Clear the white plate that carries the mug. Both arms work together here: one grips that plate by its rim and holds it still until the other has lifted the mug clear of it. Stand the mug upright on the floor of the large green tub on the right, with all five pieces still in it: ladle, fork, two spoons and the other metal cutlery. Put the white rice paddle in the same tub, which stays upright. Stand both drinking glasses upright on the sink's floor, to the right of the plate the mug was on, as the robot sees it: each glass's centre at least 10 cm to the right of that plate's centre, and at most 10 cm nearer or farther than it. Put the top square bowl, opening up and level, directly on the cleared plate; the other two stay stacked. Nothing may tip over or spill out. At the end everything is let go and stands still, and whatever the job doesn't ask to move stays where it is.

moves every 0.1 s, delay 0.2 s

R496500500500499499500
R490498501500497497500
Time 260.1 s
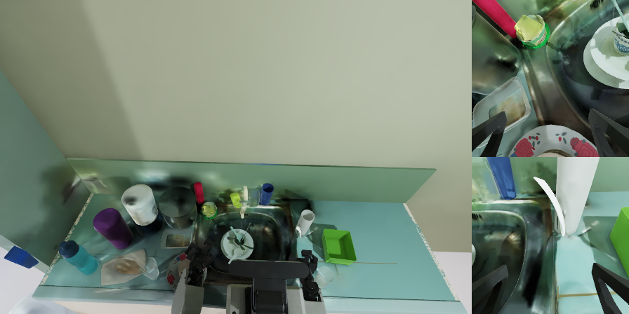C546 R586799375505538592600500495089e575786216 L462797378502562579584541465090e451789230

R481499500499493494491
R476499499499490491491
R474500499499487488492
R474501498498486487500
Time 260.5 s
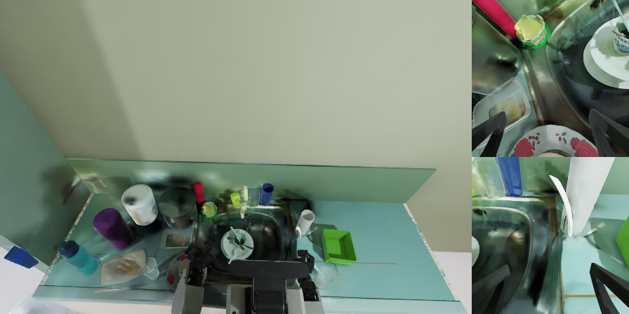C546 R581799375502538592600495500083e578785216 L462797378502562579584541465090e451789230

R477502497498485486500
R479502498499485486500
R480501499499486486495
R480501499499486486495
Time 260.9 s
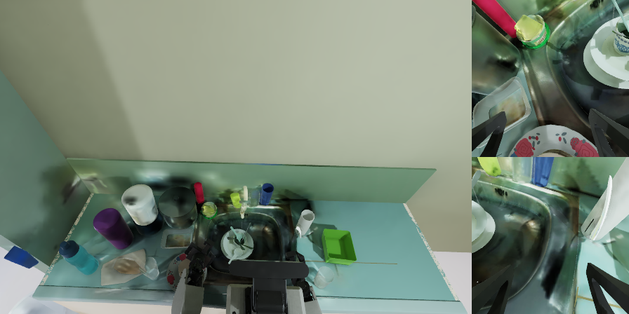C546 R571802373491543590595478520078e591784216 L462797378502562579584541465090e451789230

R479501498499485486494e541496518
R481501498499485486500
R482501499499485486500
R481500499499486486500
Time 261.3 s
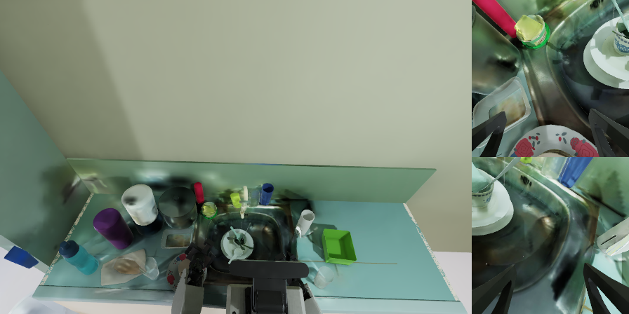C546 R562804371481548586583462540071e605783221 L462797378502562579584541465090e451789230

R480500499499486486495
R481499500500485486495
R482499501500485486495
R483500501500486486500
